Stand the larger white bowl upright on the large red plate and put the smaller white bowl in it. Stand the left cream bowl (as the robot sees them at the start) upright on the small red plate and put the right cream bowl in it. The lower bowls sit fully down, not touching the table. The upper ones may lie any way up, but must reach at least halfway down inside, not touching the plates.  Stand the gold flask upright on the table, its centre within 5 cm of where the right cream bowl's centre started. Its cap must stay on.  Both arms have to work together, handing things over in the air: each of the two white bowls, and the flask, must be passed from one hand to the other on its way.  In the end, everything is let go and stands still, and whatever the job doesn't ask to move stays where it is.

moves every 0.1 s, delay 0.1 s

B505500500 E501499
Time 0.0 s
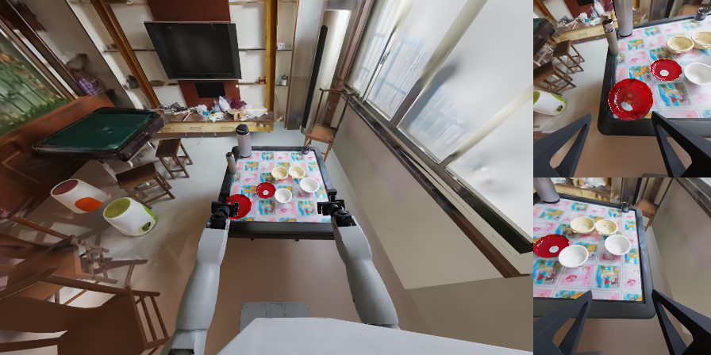C549 R586687364507561579599486502090e579655213 L445686362492561579599515499090e452655210 E500549

L497500501 B510500500
L496499501 B515500500
L498500500 B519500500
L498501500 B520500500
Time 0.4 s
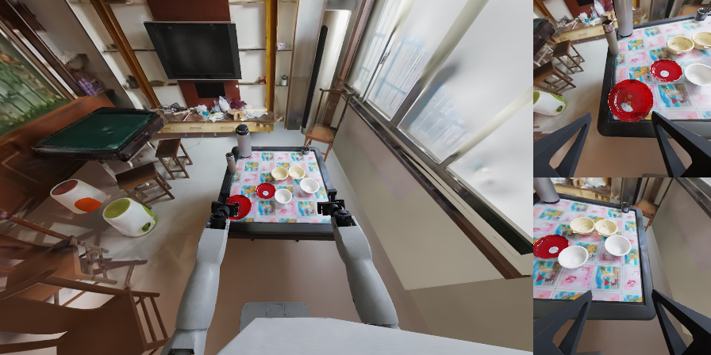C549 R586687365507561579599486502090e579655214 L445686362492561579599515499090e452655210 E500549

L498500500 B520500500
B520500500
B520500500
B520500500
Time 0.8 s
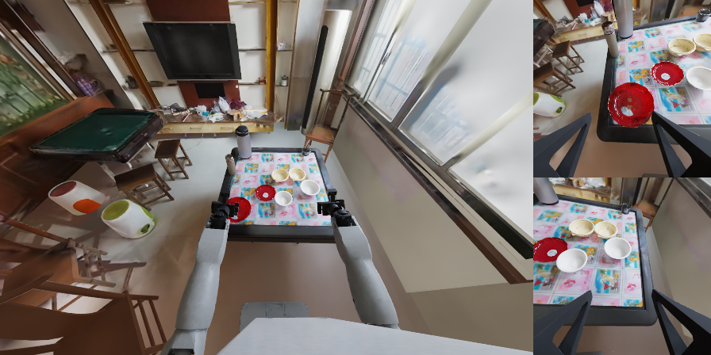C549 R587683366507561579599486502090e579651215 L445682364492561579599515498090e452651212 E500549

B520500500
B520500500
B520500500
B520500500
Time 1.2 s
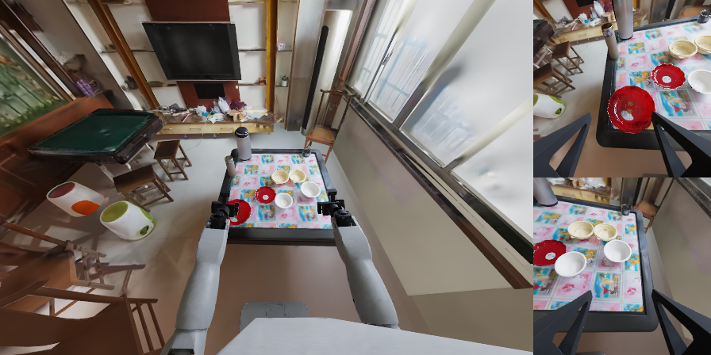C549 R587685365508561579599486502090e579653214 L446684363492561579599515498090e452653211 E500549

B520500500
B520500500
B520500500
B520500500
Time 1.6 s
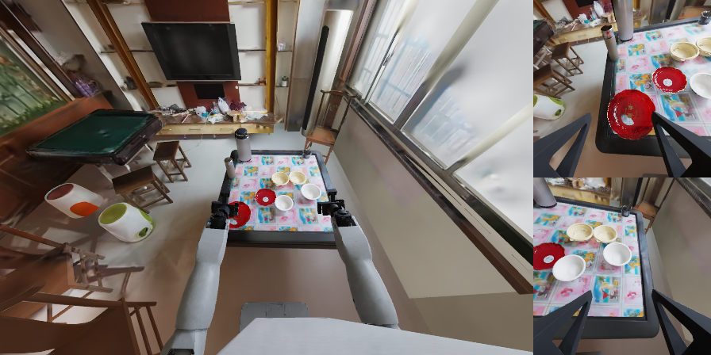C549 R585686364507561579599486502090e579654212 L444685361492561579599515499090e452654209 E500549

B520500500
B520500500
B521500500
B521500500
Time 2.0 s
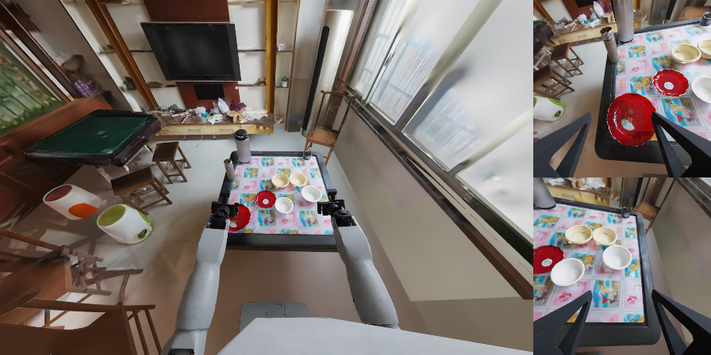C549 R586687361508561579599486501090e578656210 L445687360493561579599515497090e450655208 E500549

B521500500
B520500500
B520500500
B520500500
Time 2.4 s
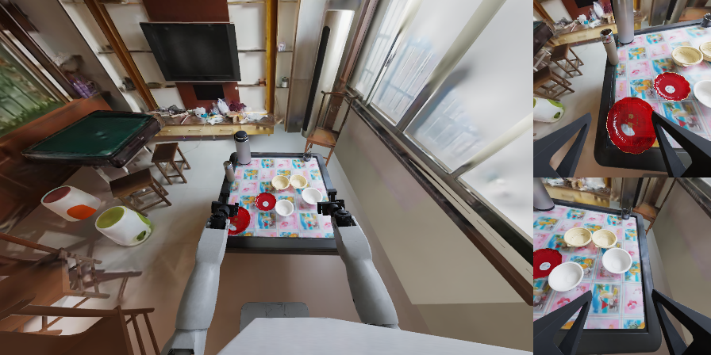C550 R589690359508561579599486501090e581659208 L448690357492561579599515498090e454658205 E500549

B520500500
B520500500
B520500500
B520500500
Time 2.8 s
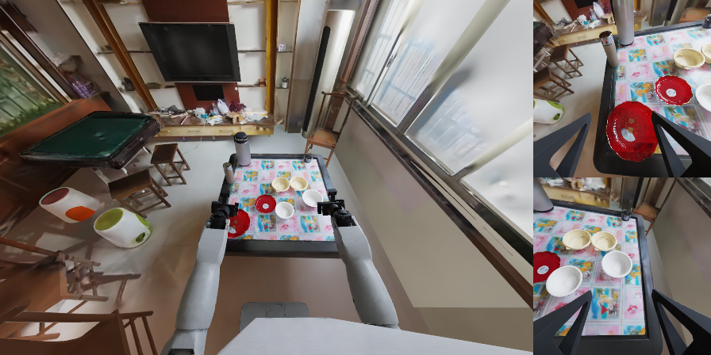C549 R584684363508561579599486501090e576653212 L443684362493561579599515498090e449653210 E500549

B520500500
B520500500
B520500500
B520500500
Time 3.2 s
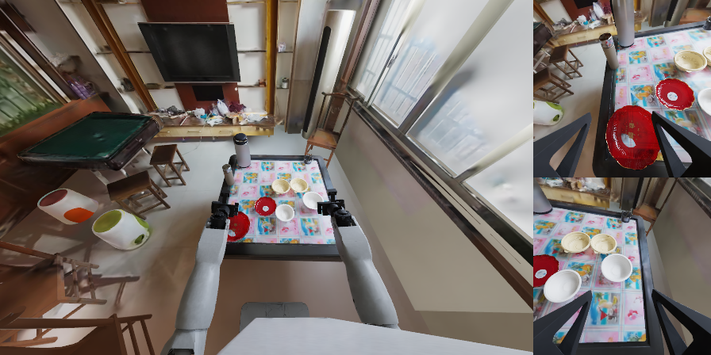C549 R584687365508561579599486501090e575655213 L443686364493561579599515497090e448655212 E500549

B520500500
B520500500
B520500500
B521500500
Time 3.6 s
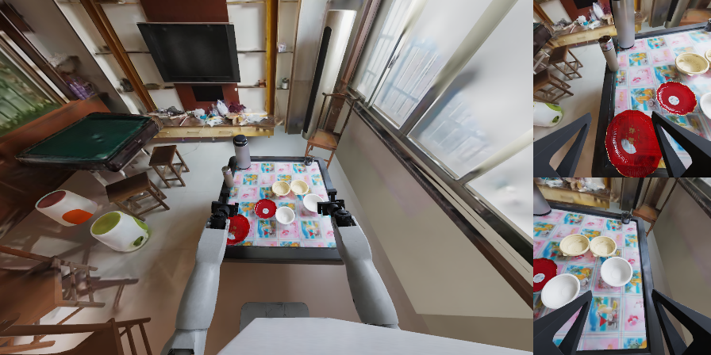C548 R583683365507561579599486502090e576652214 L441683362492561579599515499090e448651211 E500549

B521500500
B521500500
B520500500
B520500500
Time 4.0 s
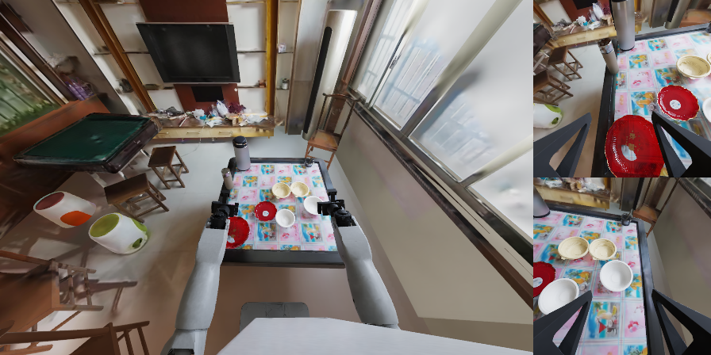C549 R584681361508561579599486502090e576650210 L443681359492561579599515498090e449650207 E500549

B520500500
B520500500
B520500500
B520500500
